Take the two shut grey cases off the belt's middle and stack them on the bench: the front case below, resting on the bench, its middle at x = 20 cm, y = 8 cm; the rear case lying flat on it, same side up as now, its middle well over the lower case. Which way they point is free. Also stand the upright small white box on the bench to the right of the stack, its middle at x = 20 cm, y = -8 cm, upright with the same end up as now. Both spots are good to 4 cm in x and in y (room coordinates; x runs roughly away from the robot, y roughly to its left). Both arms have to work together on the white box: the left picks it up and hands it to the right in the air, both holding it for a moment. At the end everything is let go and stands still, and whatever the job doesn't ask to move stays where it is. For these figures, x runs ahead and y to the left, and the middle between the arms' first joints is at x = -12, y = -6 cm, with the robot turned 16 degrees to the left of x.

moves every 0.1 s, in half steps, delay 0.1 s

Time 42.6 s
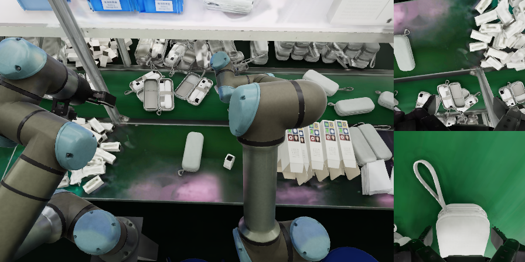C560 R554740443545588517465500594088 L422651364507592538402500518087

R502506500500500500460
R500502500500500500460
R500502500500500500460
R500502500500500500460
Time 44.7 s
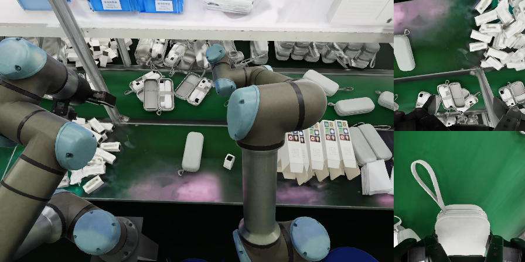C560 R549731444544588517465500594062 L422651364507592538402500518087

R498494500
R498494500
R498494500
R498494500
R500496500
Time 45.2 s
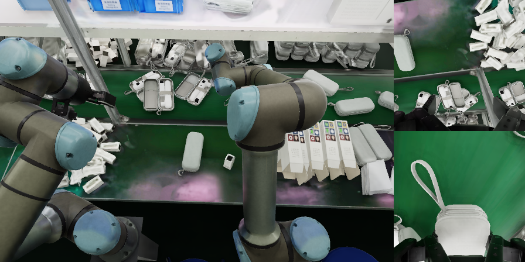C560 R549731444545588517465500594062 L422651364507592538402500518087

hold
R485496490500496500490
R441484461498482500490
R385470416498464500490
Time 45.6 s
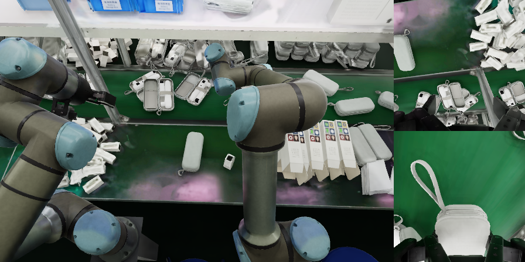C560 R546730442544588518462500592062 L422651364507592538402500518087

R338458367498444502490
R316454322500432502490
R313456284500424502490
R332460257500420500490
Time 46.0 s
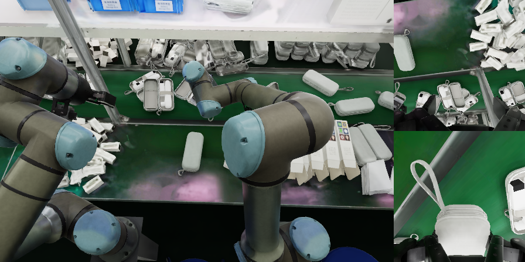C560 R514722412533588533429500570062 L422651364507592538402500518087

R364470249500420500490
R399478257502424500490
R433488287502434500490
R461494332502448500490
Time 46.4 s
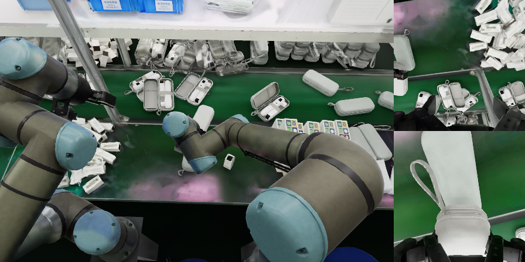C560 R493717367514588545404500529062 L422651364507592538402500518087

R481498396502468500490
R492500455500486500490
R499500490
hold
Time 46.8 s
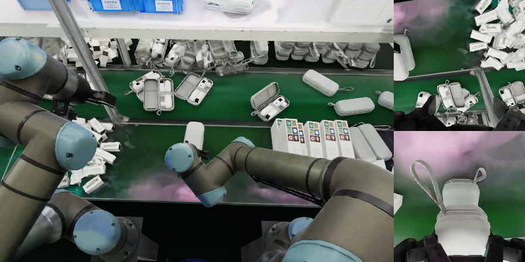C560 R491717354507588547401501515062 L422651364507592538402500518087

hold
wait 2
R498512500
R498524500
R500534500
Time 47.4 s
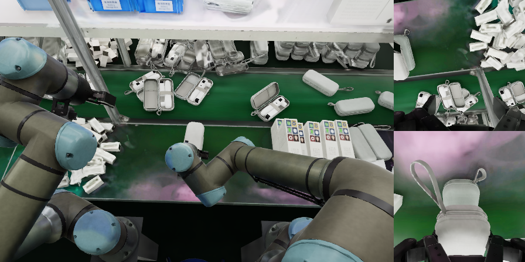C560 R491719354507588547401500515062 L422651364507592538402500518087

R500536498
R500532498
R500522500
R502512500
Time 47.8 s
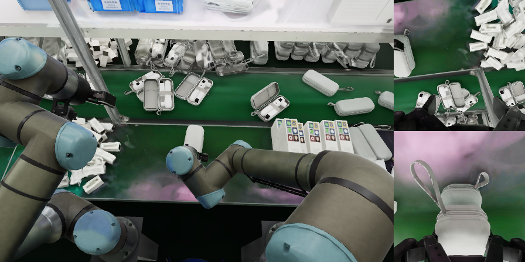C560 R491724354507588547401500515062 L422651364507592538402500518087

R502510498
R502510498
R502508498500500500526
R502506498500500500526
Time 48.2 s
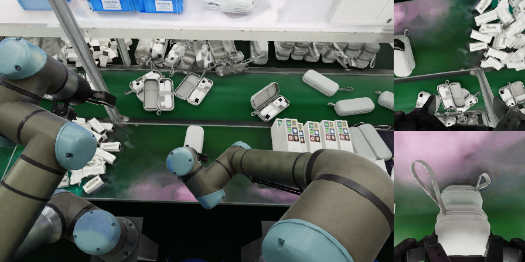C560 R491725354507588547401500515062 L422651364507592538402500518087

R500504498500500500526
R500502500500500500518
R500490498500500500505
R500478496
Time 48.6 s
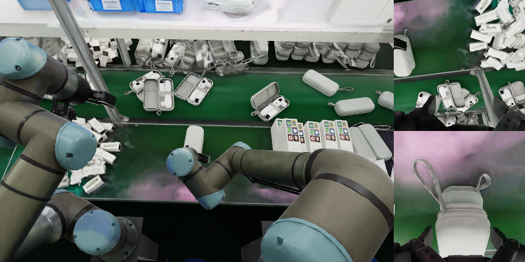C560 R491725354507588547401500515088 L422651364507592538402500518087

R500466496
R500466496
R498476498
R498478498
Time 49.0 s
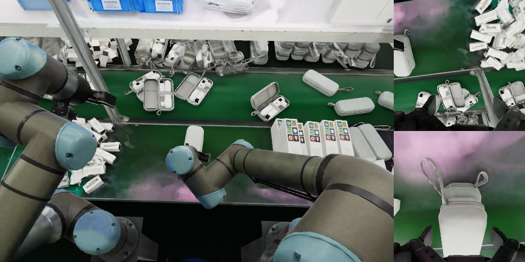C560 R491720353507588547401500515088 L422651364507592538402500518087

R498474498
R500466496
R500466496
R500476496
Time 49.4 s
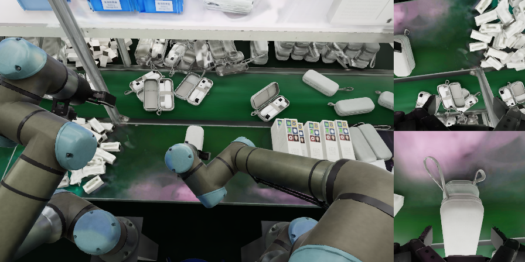C560 R491715353507588547401500515088 L422651364507592538402500518087

R498476498
R498474496
R498466496
R500466496
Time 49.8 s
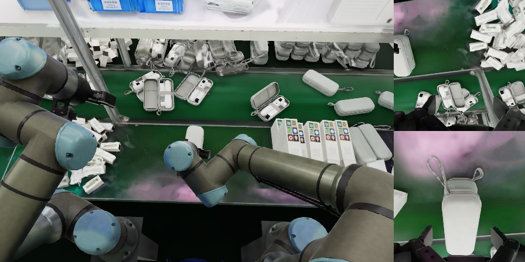C560 R491710352507588547401500515088 L422651364507592538402500518087

R500476498
R498488500
hold
hold
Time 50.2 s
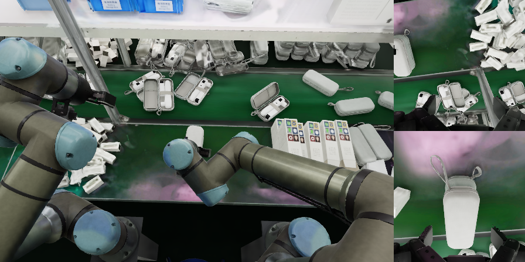C560 R491707352507588547401500515088 L422651364507592538402500518087

hold
hold
hold
hold
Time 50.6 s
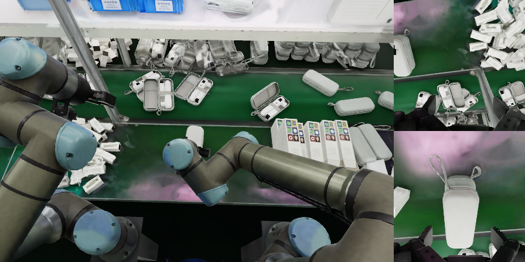C560 R491707352507588547401500515088 L422651364507592538402500518087

hold
hold
hold
hold
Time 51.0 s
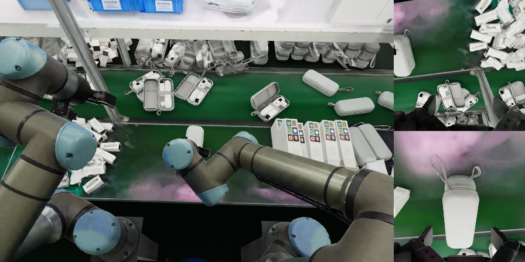C560 R491707352507588547401500515088 L422651364507592538402500518087

hold
hold
hold
hold
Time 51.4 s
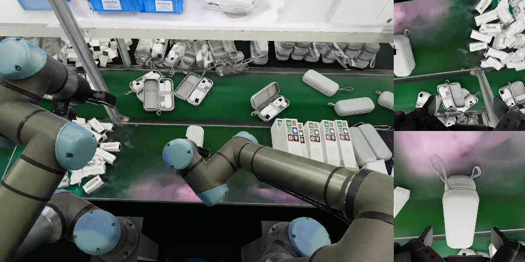C560 R491707352507588547401500515088 L422651364507592538402500518087

done
